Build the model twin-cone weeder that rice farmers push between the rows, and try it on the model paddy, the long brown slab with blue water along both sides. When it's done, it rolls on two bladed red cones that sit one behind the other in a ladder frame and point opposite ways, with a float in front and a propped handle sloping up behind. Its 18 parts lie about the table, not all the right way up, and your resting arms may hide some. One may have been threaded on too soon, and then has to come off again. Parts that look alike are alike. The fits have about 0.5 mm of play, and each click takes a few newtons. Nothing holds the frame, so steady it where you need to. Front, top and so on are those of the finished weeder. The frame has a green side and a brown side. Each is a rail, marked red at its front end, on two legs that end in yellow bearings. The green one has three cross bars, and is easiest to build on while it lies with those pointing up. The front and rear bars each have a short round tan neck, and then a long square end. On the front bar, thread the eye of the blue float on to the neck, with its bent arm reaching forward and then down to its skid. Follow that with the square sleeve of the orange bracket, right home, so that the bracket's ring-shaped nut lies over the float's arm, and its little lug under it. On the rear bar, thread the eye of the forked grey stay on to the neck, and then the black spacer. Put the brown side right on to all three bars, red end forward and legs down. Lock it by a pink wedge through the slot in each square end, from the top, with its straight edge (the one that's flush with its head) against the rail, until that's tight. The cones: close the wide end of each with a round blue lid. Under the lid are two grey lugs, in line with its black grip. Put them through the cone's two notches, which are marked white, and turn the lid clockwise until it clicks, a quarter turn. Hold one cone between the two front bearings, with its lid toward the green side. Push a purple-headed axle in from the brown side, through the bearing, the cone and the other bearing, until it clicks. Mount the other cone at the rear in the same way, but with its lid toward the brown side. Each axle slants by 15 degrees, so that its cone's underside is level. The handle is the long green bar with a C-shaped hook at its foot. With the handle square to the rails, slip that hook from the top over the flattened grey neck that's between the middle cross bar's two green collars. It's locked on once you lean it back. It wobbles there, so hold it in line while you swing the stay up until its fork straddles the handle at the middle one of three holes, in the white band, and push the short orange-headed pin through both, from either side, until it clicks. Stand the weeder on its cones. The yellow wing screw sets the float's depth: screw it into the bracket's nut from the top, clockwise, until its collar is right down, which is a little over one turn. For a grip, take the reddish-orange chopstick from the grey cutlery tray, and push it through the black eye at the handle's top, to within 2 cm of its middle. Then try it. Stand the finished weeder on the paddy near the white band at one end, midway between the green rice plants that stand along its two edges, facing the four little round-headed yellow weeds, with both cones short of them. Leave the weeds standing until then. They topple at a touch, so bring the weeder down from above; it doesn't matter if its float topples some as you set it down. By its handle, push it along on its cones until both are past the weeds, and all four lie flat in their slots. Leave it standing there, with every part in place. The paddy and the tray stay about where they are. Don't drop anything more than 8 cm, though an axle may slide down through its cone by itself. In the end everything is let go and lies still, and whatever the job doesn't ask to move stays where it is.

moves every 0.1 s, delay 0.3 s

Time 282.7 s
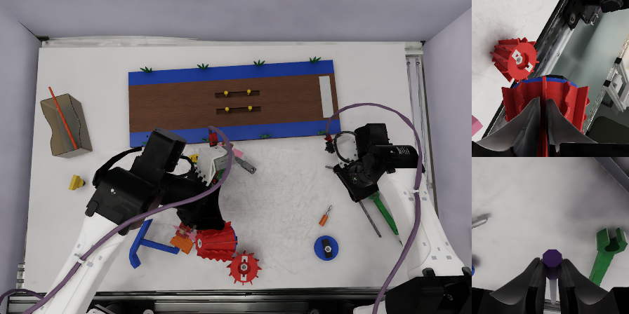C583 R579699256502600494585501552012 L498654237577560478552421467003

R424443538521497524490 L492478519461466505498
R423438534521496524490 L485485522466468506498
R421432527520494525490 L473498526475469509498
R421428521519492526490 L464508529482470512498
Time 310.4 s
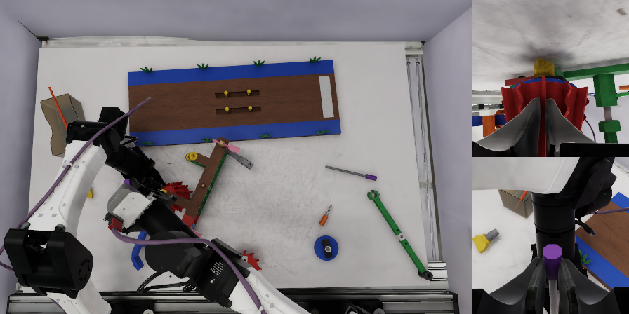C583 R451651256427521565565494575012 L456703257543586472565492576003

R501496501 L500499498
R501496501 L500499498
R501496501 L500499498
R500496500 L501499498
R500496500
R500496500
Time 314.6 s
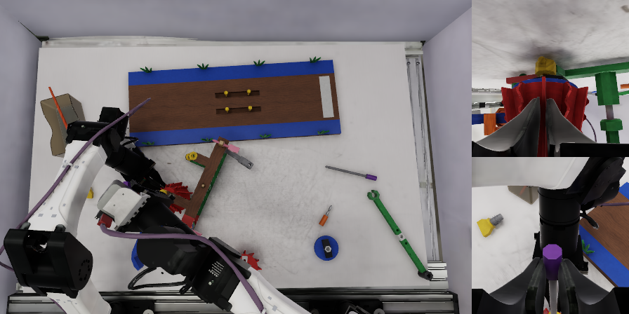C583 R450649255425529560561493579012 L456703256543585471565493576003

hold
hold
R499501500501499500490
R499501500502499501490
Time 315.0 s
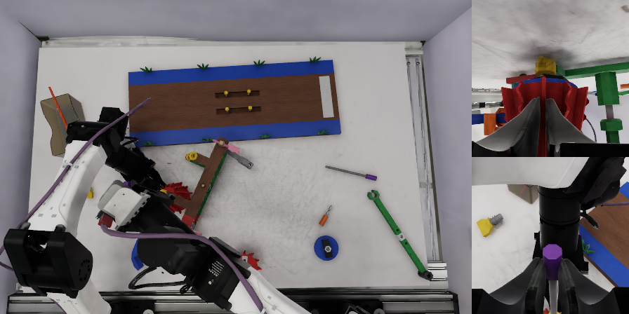C583 R450649255425529560561493579012 L456703256543585471565493576003

hold
hold
R499496500
R499495500
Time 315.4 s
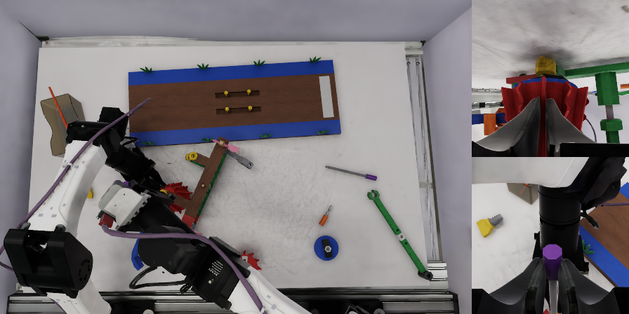C583 R450651255425528560561493579012 L456703256543585471565493576003

R500496500
R500497500
R500498500
R501498500
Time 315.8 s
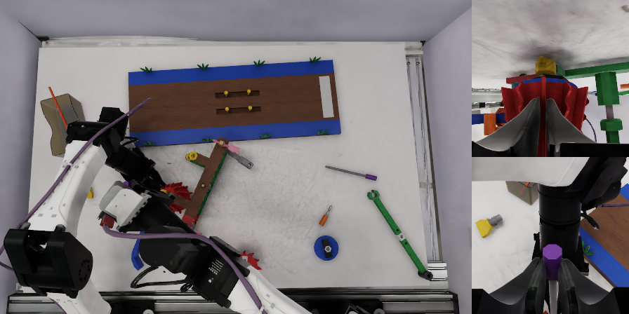C583 R450650255425527560561492579012 L456703256543585471565493576003

R501498500
R501498500
R501498500
R501498500
R501498500
hold
R501498500
hold
hold
R501498500
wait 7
R501501500
R501503501
R501503501
R501502500
hold
hold
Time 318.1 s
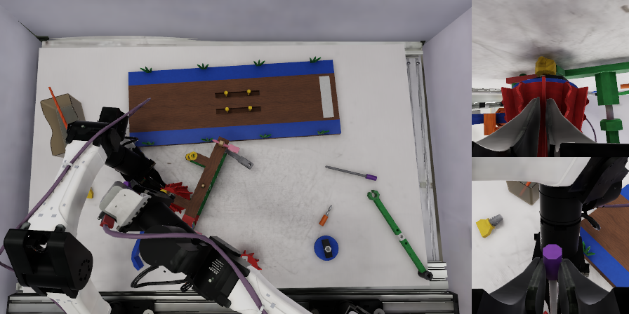C583 R450651255425528560560492579012 L456703256543585471565493576003

hold
R500500500
hold
R500501499
R501501499
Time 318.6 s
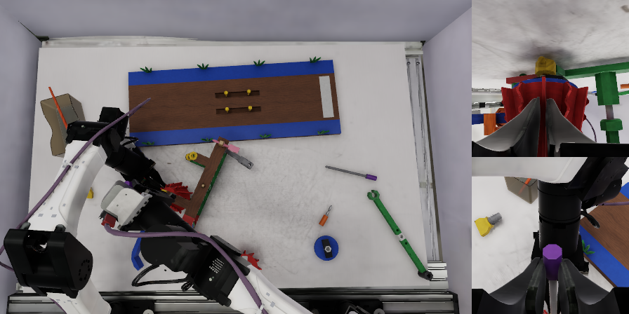C583 R450651256425528560560492579012 L456703256543585471565493576003

R502504499
R502506498
R503504498
R503501499
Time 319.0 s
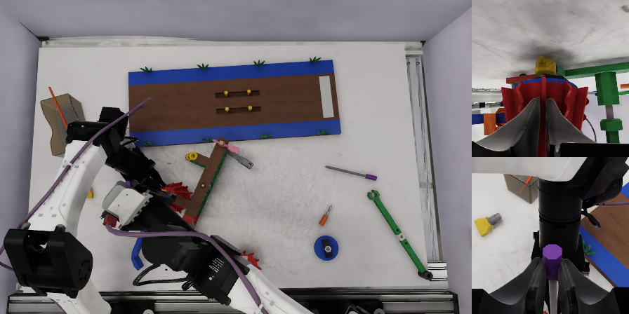C583 R450652256425527560560492579012 L456703256543585471565493576003

R502496499
R501494499
R501494499
R502494499
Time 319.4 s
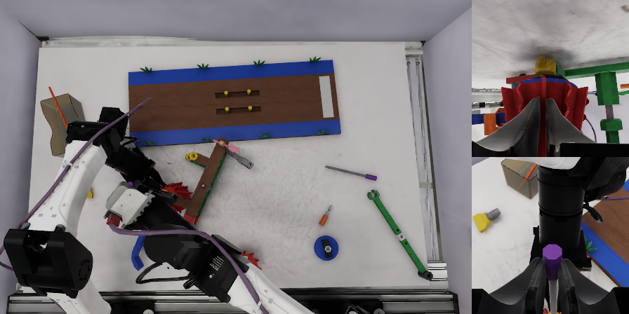C583 R450655255425528560560492579012 L456703256543585471565493576003

R501494499
R501495499
R501497499
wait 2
R500502500
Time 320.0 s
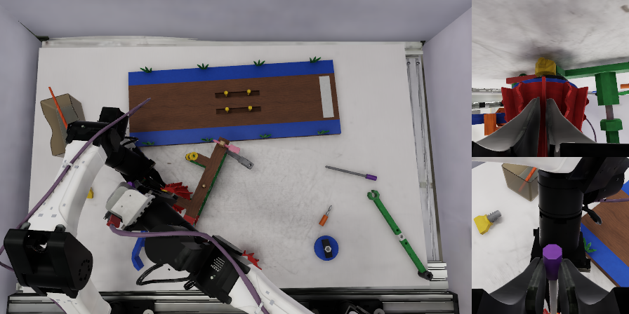C583 R451653255424527560560492579012 L456703256543585471565493576003

R500502500
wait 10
R501504500
R501507500501500501490
R501509500
R502510499
R502506500
R503507499
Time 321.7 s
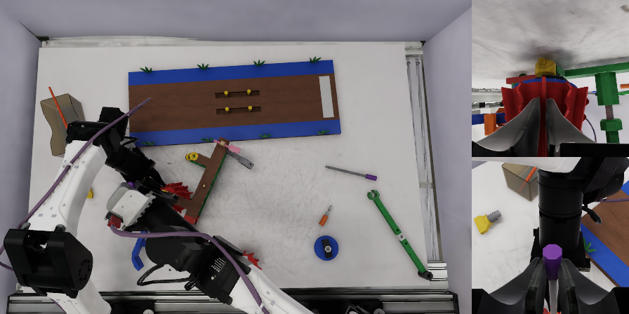C583 R451655255425527560560492579012 L456703256543585471565493576003

R503507499
R502506500
R502508500
R502511500
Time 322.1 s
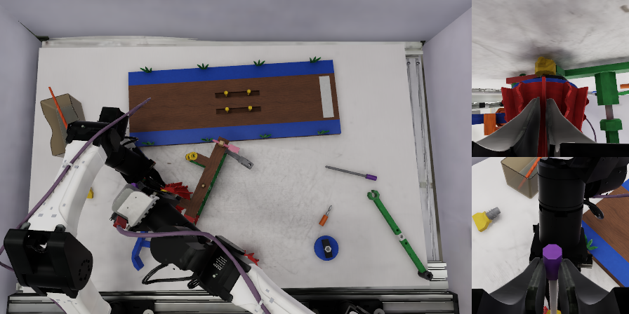C583 R452657255424526560560493579012 L456703257543585471565493576003

R503514499
R503517499
R502517500
R502520500
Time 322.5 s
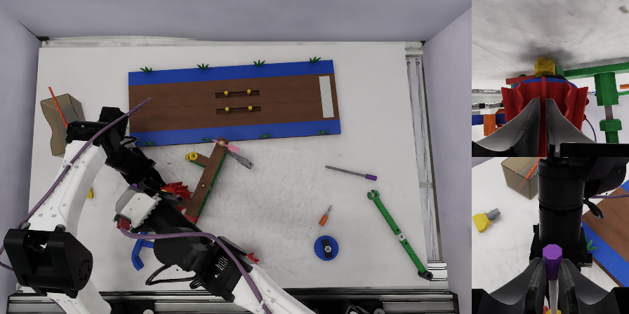C583 R452657254424524560560493579012 L456703257543586471565493576003

R502522500498500497490
R503525499498500497490
R504528500498500496490
R503528500498500496490
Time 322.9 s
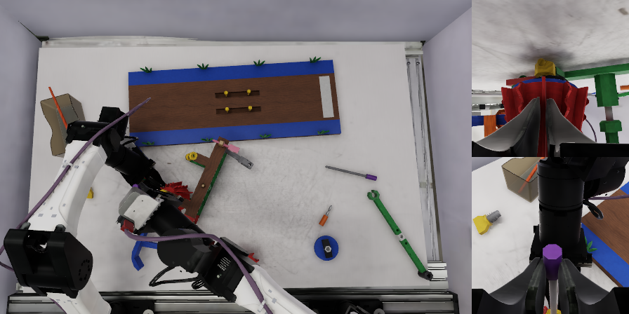C583 R453657254423522560561493579012 L456703257543586471565493576003

R503531500497500495490
R504534500497500494490
R504537499496500494490
R505540499496500493490
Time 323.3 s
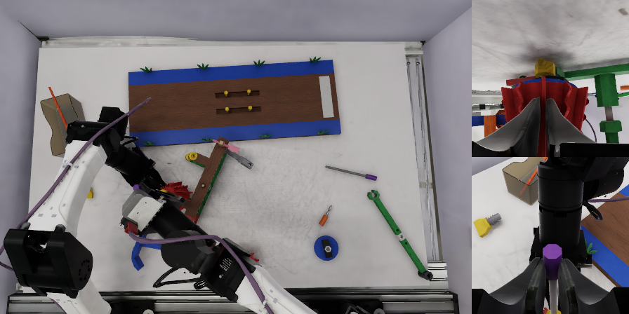C583 R453657254423519561561493579012 L456703257543586472565493576003

R505540498495500492490
R506543498495500491490
R506546498494500491490
R507548498494500490490
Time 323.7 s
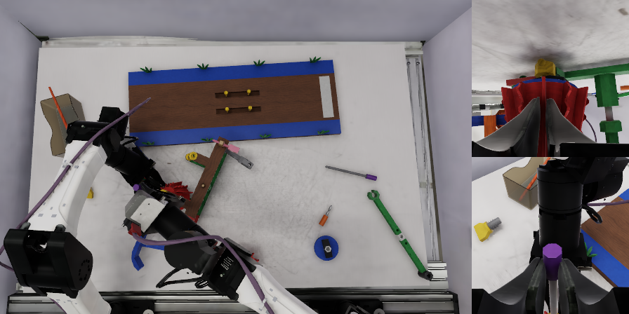C583 R453657254422516561561494579012 L456703257543586471565493576003

R507552497493500490490
R507551497493500489490
R507554497493500488490
R508557497492500488490
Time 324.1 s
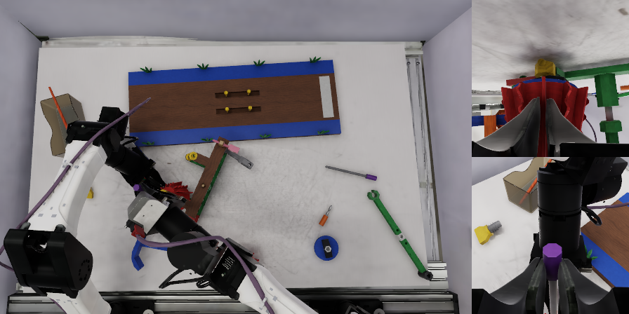C583 R453657254422513561561494579012 L456703257543586471565493575003

R508560497492500487490
R509563497491500487490
R509563497491500486490
R509566496490500485490
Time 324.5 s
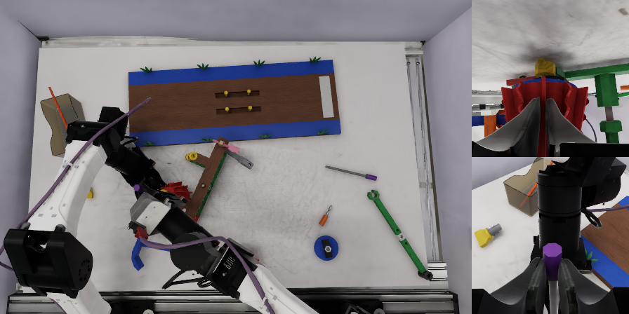C583 R453656254422510561561494579012 L456703257543586471565493575003

R510569496490500484490
R510572496489500484490
R510572496489500483490
R510571496488500483490
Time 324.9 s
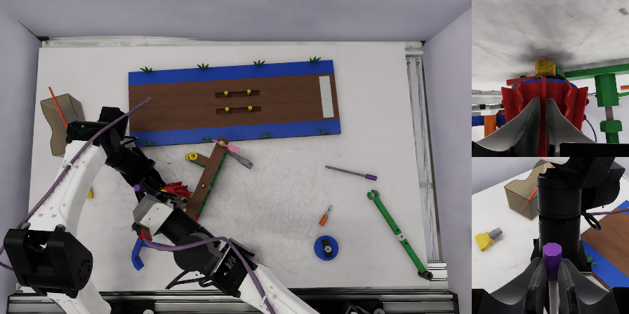C583 R454656254422508561561494579012 L456703257543586471565493575003

R510573496488500482490
R510574496488500482490
R510574496488500482490
R510574496488500482490
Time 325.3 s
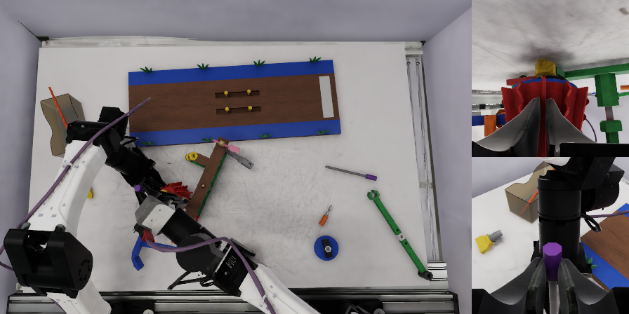C583 R454656254421506561561494579012 L456703257543586471565493575003

R510573496488500482490
R510573496487500481490
R510573496487500481490
R510573496487500481490
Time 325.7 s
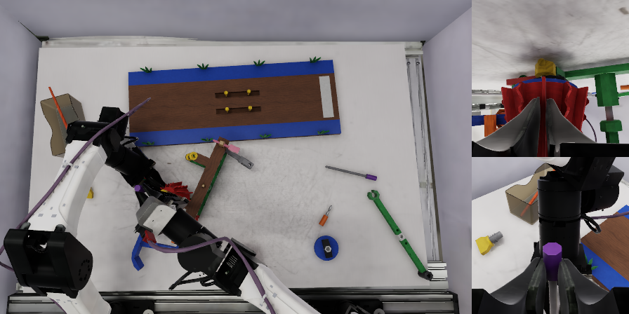C583 R454656254421505561561494579012 L456703257543586471565493576003

R510573496487500481490
R510574496487501481490
R510573496487501481490
R510573496487501481490
R510574497487501481490
R510574497487501481490
R500500500500500500490
hold
R500504500
R500505500
R500506500
R500506501 L499501500
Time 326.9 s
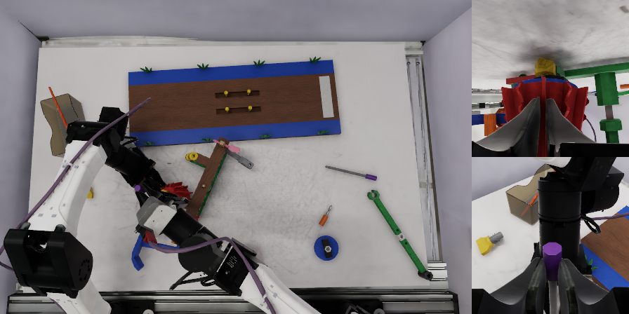C583 R454656254421505561561494579012 L456702256544585471565493576003

R500509500 L499502500
R501512500 L499502500
R501515500499499498490 L499502500
R501515500 L499501500
R502518500498498498490 L499502500
R502521500498498497490 L499502501
R502524500498498496490 L499502500
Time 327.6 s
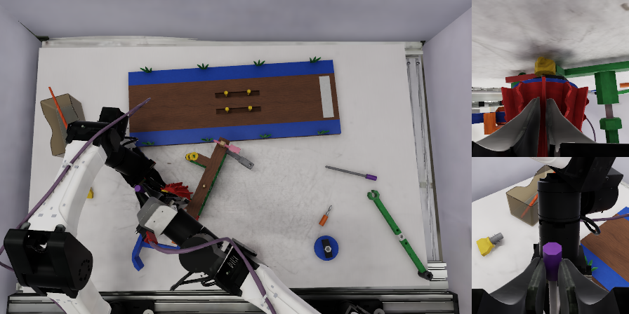C583 R454656254421504561561494579012 L456702256544585471565493576003

R502527499497498496490 L499501500
R502530499497499495490
R503533499497499494490
R503536499496499493490
